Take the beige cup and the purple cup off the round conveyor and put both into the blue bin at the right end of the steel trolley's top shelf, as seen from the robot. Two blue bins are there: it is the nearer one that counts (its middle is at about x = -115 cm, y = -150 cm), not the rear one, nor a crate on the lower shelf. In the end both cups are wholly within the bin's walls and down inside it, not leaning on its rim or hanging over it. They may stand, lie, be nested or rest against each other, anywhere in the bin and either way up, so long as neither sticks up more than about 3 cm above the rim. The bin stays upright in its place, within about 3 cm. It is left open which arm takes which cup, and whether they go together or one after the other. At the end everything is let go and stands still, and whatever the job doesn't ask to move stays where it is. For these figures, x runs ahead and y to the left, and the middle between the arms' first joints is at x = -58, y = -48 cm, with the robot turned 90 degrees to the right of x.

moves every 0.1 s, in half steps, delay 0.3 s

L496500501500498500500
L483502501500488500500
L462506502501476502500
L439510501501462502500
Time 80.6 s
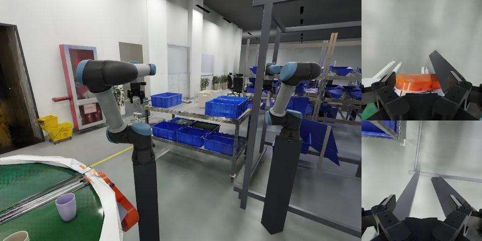C517 R702571669499600501589501454085 L413570585500600498591499459085

L417512499501450502500
L396516491501438502500
L380518482501428504500
L363520471501418504500
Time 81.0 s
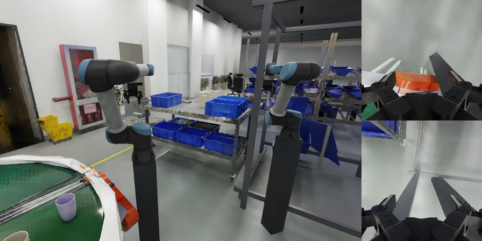C517 R702571669499600501589501454085 L405570585499600499597501475085

L351524455501412504500
L339526437503406505500
L335528415502400507500
L331530393502394507500
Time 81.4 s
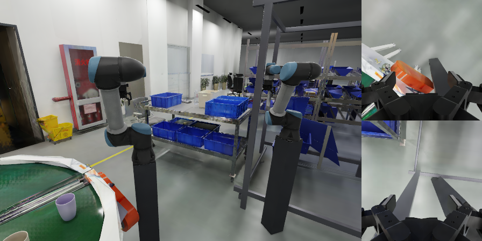C517 R702571669499600501589501454085 L379574581497600499596503529085

L334532369502392507500
L342536348502392507500
L354536327502392509500
L371536311500392508500
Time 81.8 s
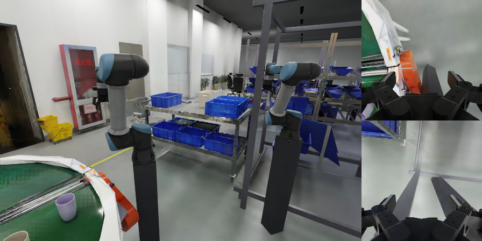C517 R702571669499600501589501454085 L349579562494600498558505581085

L390536296500394508500
L411538289500396506500
L433538285502402509500
L453536289500406508500
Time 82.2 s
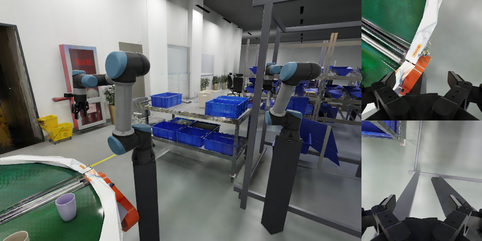C517 R702571669499600501589501454085 L324585529491599493492506600085

L473534297500414508500
L492534312498420506500
L505530331500430506500
L513526356499440504500
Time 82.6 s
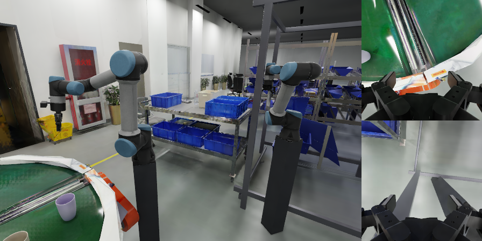C517 R702571669499600501589501454085 L314591490491599488437503577085

L515522382499454504500
L515516413499466502500
L511512447499480502500
L507508477500490500500
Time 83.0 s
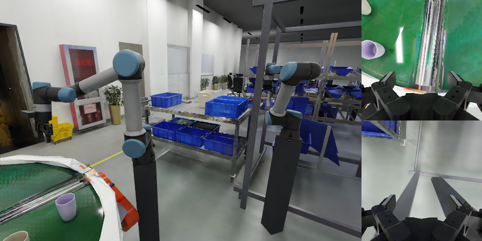C517 R702571669499600501589501454085 L315596463493599485411501546085

L504506495
L502504499
L502504499
L502504499
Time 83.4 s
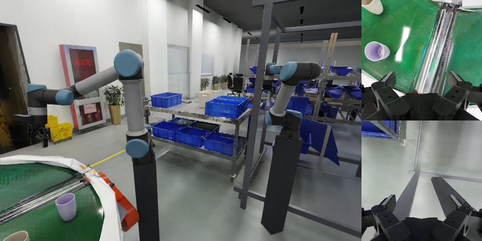C517 R702571669499600501589501454085 L316597456493598484408500538085

L502504499
L502504501
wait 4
L507516490504492501500
L526558466514470502500
L558610436529442506500
L594652413543414508500
L625668407552398513500
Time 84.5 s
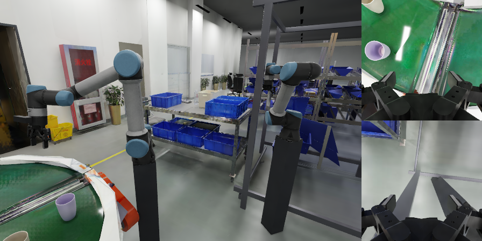C517 R702571669499600501589501454085 L318601454494599486405498533085

L647662417556388514500
L655640439556390514500
L645608461552402513500
L618574480542422512500
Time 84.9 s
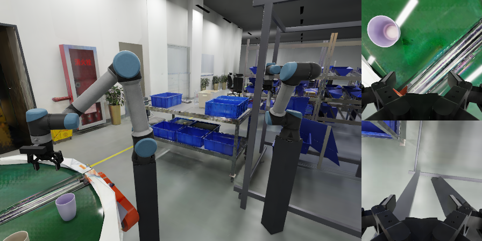C517 R702571669499600501589501454085 L339630438487598512405491471085

L575540493526450510500
L534514499511478505500
L506502500504494501500
hold
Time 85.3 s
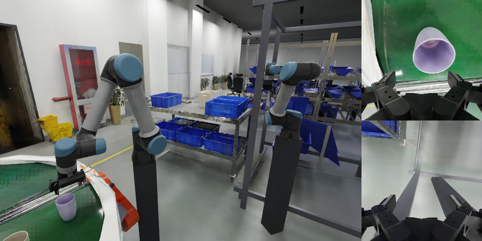C517 R702571669499600501589501454085 L360645433471592526431499428085

hold
hold
hold
L496510501499500502460
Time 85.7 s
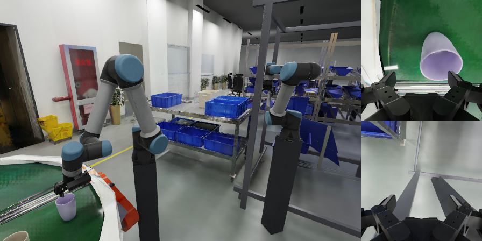C517 R702571669499600501589501454085 L363646433468591528435501424085

L496522501499500502460
L498524501500500500460
L497526503500500500461
L496528505500500500475
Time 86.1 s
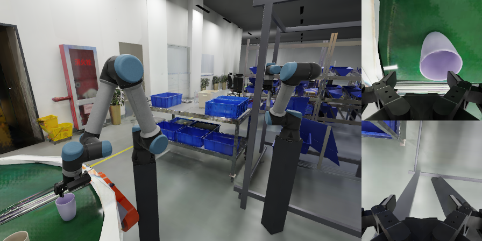C517 R702571669499600501589501454085 L362648433467590527436500424069

L497526503500500500488
L497526503
L497528503
L497526503
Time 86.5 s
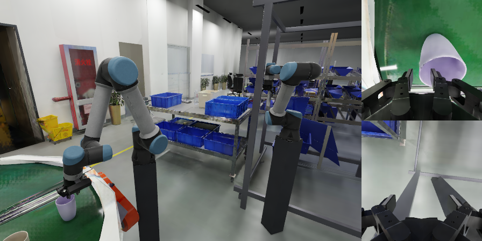C517 R702571669499600501589501454085 L362652433467590527436500423030

L499518504
L501512502
L501506502501502498470
L501500502501502498470
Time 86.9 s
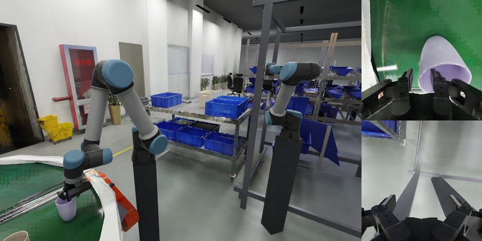C517 R702571669499600501589501454085 L361656434467590527436500423030

L499498502500500500472
L498496499498500501486
L500486500498500499492
L500474500500500500492
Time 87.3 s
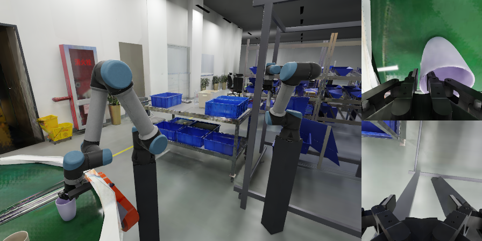C517 R702571669499600501589501454085 L361657434468591528435501424009

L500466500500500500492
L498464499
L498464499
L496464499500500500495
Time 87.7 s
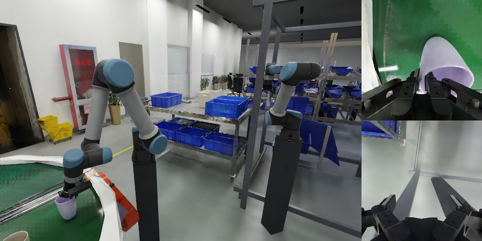C517 R702571669499600501589501454085 L361654434468591528435501424009

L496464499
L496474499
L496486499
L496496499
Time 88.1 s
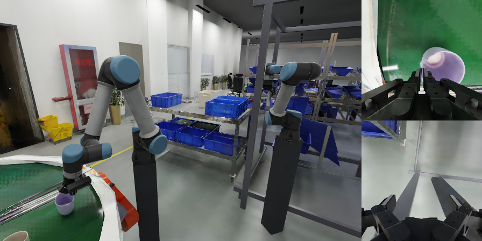C517 R702571669499600501589501454085 L362648434468591528436501424003

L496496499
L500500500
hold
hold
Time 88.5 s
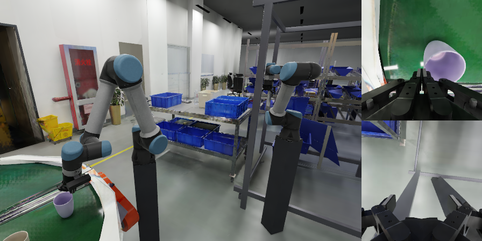C517 R702571669499600501589501454085 L361646434468591528435501424002

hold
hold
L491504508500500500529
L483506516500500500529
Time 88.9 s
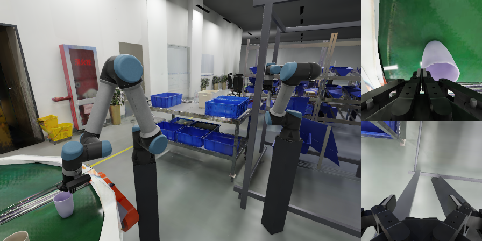C517 R702571669499600501589501454085 L361646434468591528435501424002

L483508514500500500528
L485508515501500498517
L483510516501500498505
L485508515
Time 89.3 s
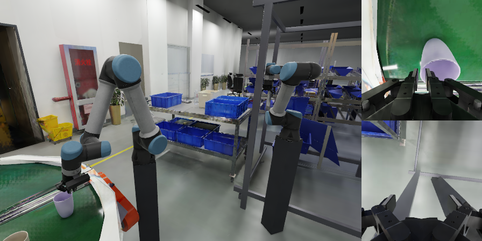C517 R702571669499600501589501454085 L359647436468591527435500424025

L493518508
L499526504
L499534504
L499534504
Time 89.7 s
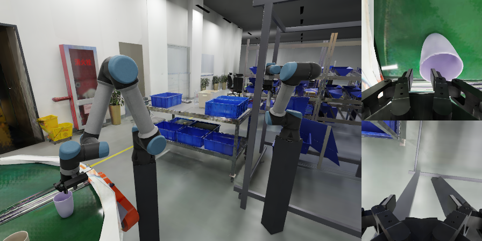C517 R702571669499600501589501454085 L356648438468591528435500424031

L501534504
L500534506
L501522504
L501514502
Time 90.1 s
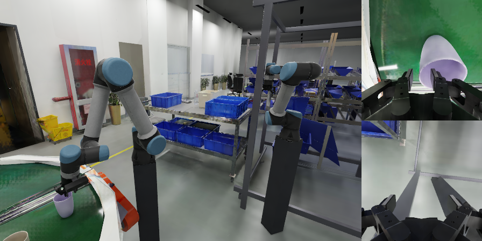C517 R702571669499600501589501454085 L356654438468591528435500424031

L502508501
L502508501500500500470
L502502501500500500470
L502500501500500500471
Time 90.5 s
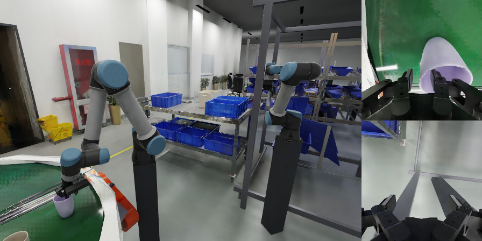C517 R702571669499600501589501454085 L356657439468591528435501424031

L502498501500500500486
L502488501500500500492
L502476501500500500492
L502468501500500500493
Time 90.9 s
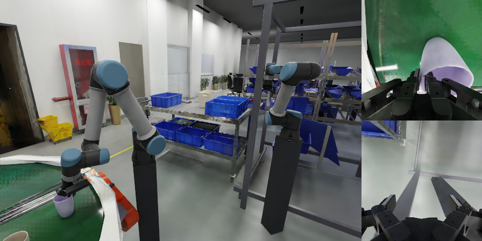C517 R702571669499600501589501454085 L356657439468591528435500424008

L502466501
L502466501
L500466500
L498466499
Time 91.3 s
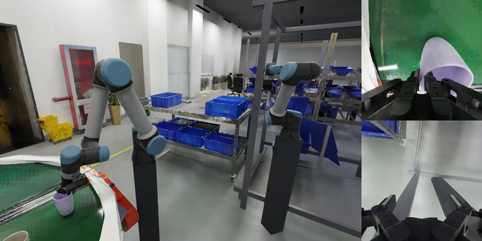C517 R702571669499600501589501454085 L356652439468591528435500424008

L498476499
L499486498
hold
hold
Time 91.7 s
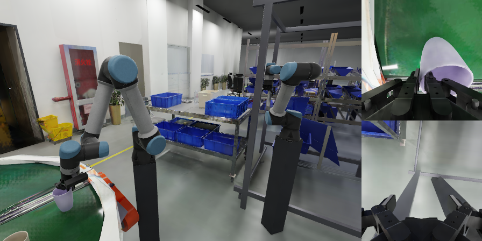C517 R702571669499600501589501454085 L356646439468591528435501424008

hold
hold
hold
hold
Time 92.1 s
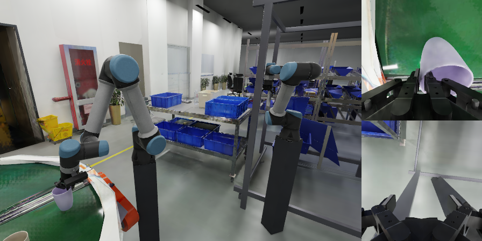C517 R702571669499600501589501454085 L356646439468591528435500424008

hold
L494498505
L475494520500508500493
L450488542500516500493
L426480568500526500493
L408470594500532500493
L396462624500540500493
L392458652500544500493
L395452678500550500493
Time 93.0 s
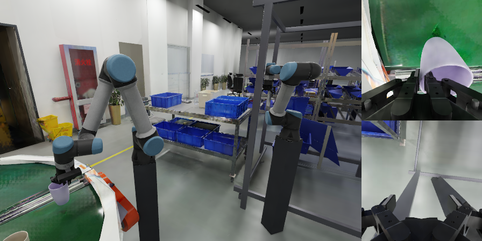C517 R702571669499600501589501454085 L344643450472591532425500433008

L404446701500552500493
L421440723500556500493
L443438740500556500493
L468436749500558500493
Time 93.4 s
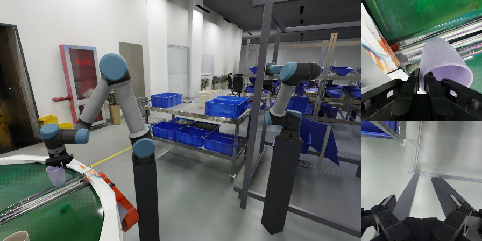C517 R702571669499600501589501454085 L325634480483591539409501459008

L492434750500556500493
L519434745499556502493
L542436731499552502493
L560440711500548500493
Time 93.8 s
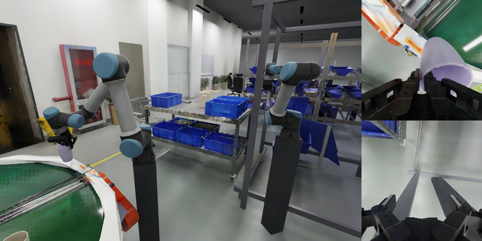C517 R702571669499600501589501454085 L317624520496590542401501490008

L569444686498542499493
L571450658500538500493
L566460625499532502493
L555470591500524500493
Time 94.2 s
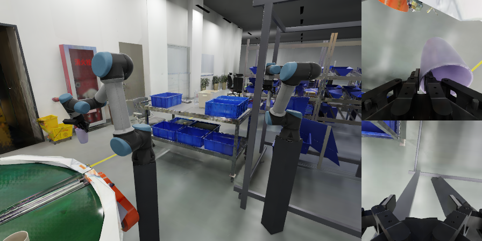C517 R702571669499600501589501454085 L327611565511591541403501525007

L536482554500514500493
L516492523
L503498505
hold
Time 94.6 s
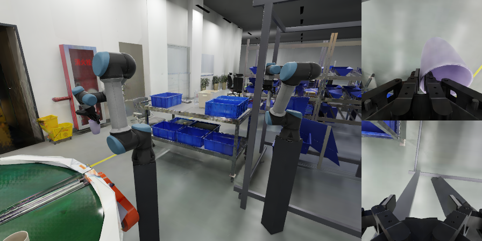C517 R702571669499600501589501454085 L337605584518591538409500541007

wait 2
L505500510
L520498533500508500493
L542496564500516500493
L568494595500526500493
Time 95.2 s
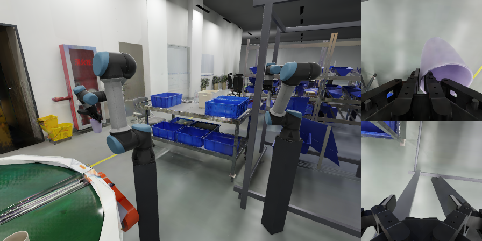C517 R702571669499600501589501454085 L338605584518591539409500542007

L596494621500532500493
L624492640498540499493
L654492653498544499493
L685490653498550499493
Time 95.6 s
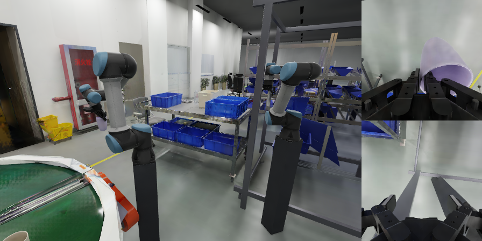C517 R702571669499600501589501454085 L349603600523590536416500554007

L713490649500552500493
L738490633500556500493
L758490614498556499493
L773490591498558501493
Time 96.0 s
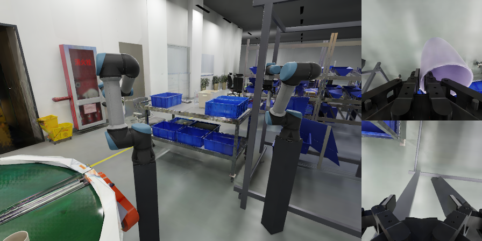C517 R702571669499600501589501454085 L376601624531591529433500574007

L781490565498556501493
L781492537500554500493
L772492510500552500493
L755492488500548500493
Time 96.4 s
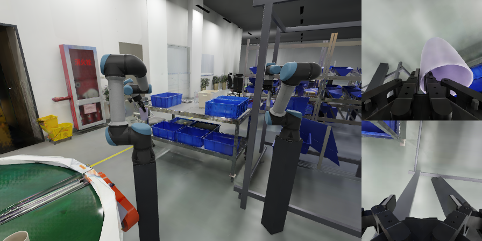C517 R702571669499600501589501454085 L430597646540591514468500595007

L731494471498544501493
L698496462498538501493
L660498459498532501493
L616500465500522500493
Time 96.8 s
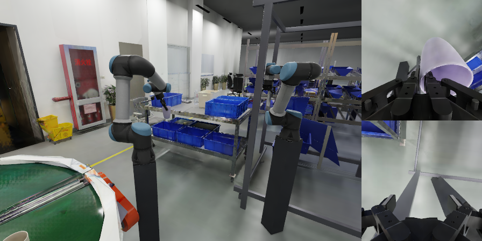C517 R702571669499600501589501454085 L477595645542591501498500600007

L571502477500514500493
L530504490
L507506498
L500506500
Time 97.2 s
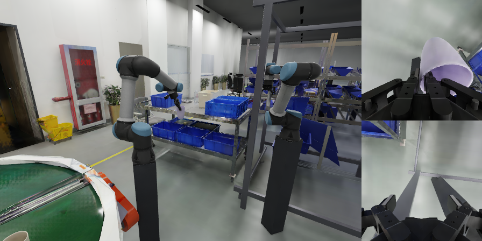C517 R702571669499600501589501454085 L501594639542591494515500599007

L500506500
L500506500
L500504500
hold
hold
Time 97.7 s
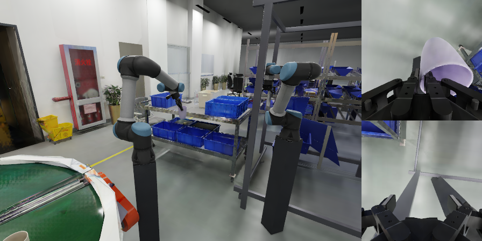C517 R702571669499600501589501454085 L502594638542591493516500599007

hold
R498500506502498499500
R494500519505494497500
R488498540512488495500
R478496562517484490500
R466494582524478488500
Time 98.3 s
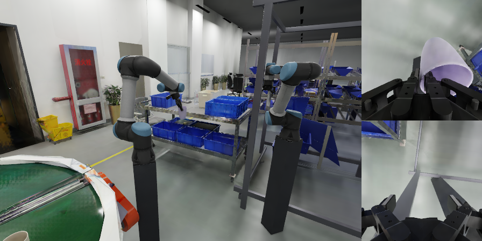C517 R702571669499600502589501455085 L502594638542591493516500599007

R450492594529474487500
R436488600534472489500
R419482601537470488500
R405478599541470489500
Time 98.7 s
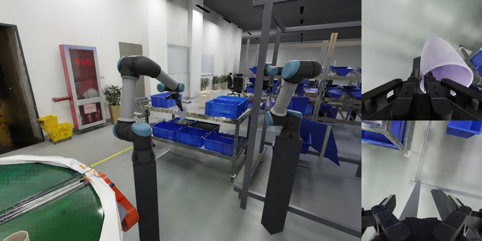C517 R696570683505599516594501467085 L502594638542591493516500599007

R392476592540468491500
R383474581541470495500
R377474564538472497500
R375474549538476498500
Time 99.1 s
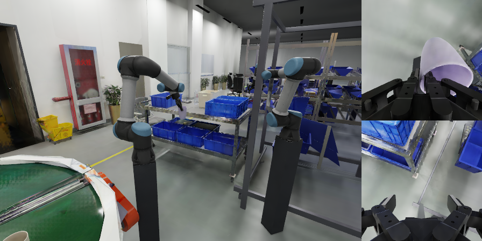C517 R680567701506591541599500486085 L502594638542591493516500599007

R381474536534478499500
R393476525529480500500
R410480516525484501500
R431484507518488501500
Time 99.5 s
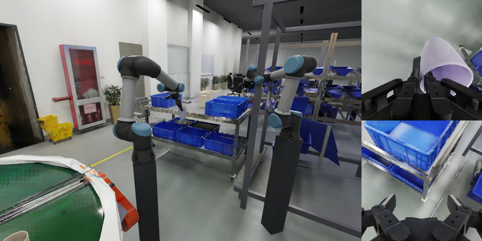C517 R661563711500580560600500500085 L502594638542591493516500599007

R458490502512492501500
R481494501504496501500
R494498500
hold
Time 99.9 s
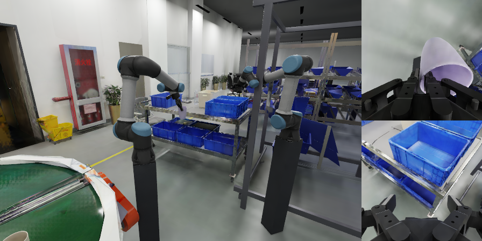C517 R645559713493571570600500510085 L502594638542591493516500599007

hold
hold
hold
R500498500502500501460
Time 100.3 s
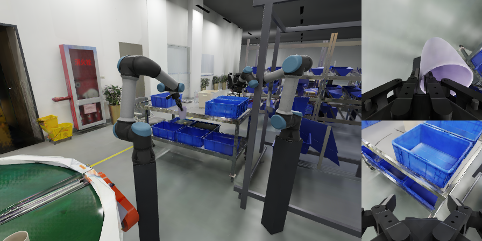C517 R644559713492570571599500511085 L502594638542591493516500599007

R500496500502500501460
R500498500500500500460
R500498500500500500464
R500500500500500500479
R500500500500500500490
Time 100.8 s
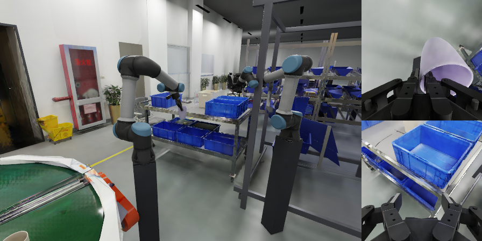C517 R644559713492570571599500511051 L502594638542591493516500599007

hold
hold
R487498502500496500500
R450498506497488497500
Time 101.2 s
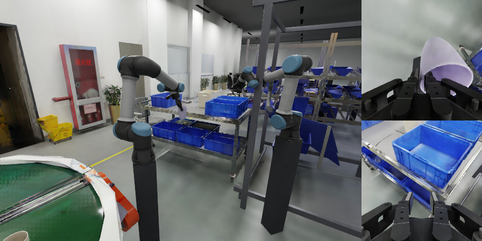C517 R644559713492570571599500511030 L502594638542591493516500599007

R397500510493474494500
R341504508490460491500
R294510499486448490500
R254518481485438487500
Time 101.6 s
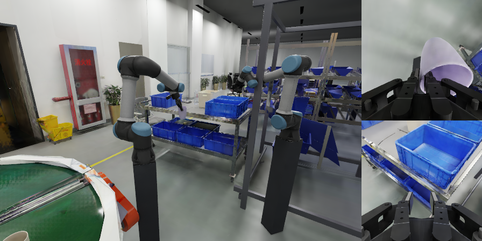C517 R636559714488571569598499518030 L502594638542591493516500599007

R227530457483430487500
R211542425485426485500
R208554393485426487500
R317540420492452491500
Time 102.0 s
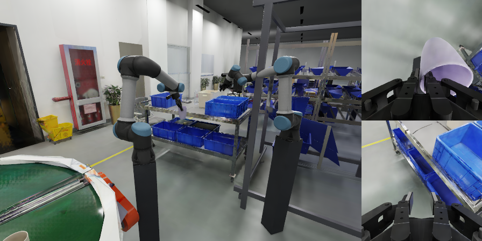C517 R594561712470578555585495553030 L502594638542591493516500599007

R328546404492454491500
R317554376490448491500
R267574327488432490500
R307574326490440493500
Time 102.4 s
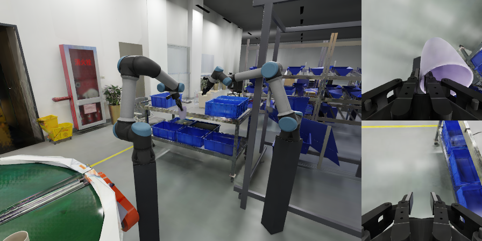C517 R554568697459583537561495579030 L502594638542591493516500599007

R347566344492450493500
R391552373493462494500
R436534419495476496500
R473518463499490498500
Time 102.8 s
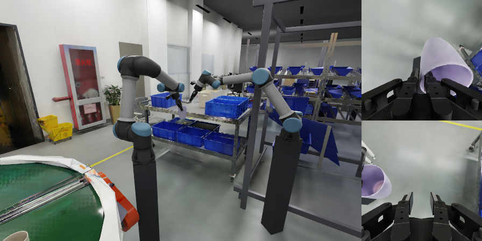C517 R519579669454587516529498596030 L502594638542591493516500599007

R494508492
R500504500
R500504500
R500504500
